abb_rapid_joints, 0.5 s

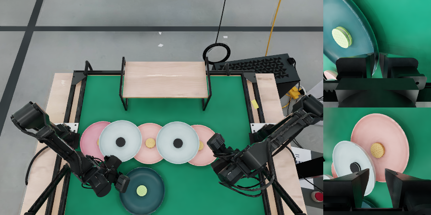R joints 38 84 60 -63 32 -8, -82 -212 128, 39 36 -85, -59 -60 -53, 25. L joints -44 95 38 -4 -24 -103, -185 175 23, -2 -60 -80, 42 72 -55, 6. Camera -281 8 1018, 41 0 -91, 0 -100 0
T_ROB_R: MoveAbsJ [38.1,84.0,59.6,-62.7,31.6,-7.6], vmax, fine, tool0;
T_ROB_R: g_MoveTo 25.4;
T_ROB_L: MoveAbsJ [-43.6,94.7,37.8,-4.2,-23.7,-102.6], vmax, fine, tool0;
T_ROB_L: g_MoveTo 6.0;

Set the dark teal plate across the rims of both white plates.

T_ROB_R: g_MoveTo 25.3;
T_ROB_L: MoveAbsJ [-37.1,83.2,42.0,-16.9,-23.3,-97.6], vmax, fine, tool0;
T_ROB_L: g_MoveTo 0.0;
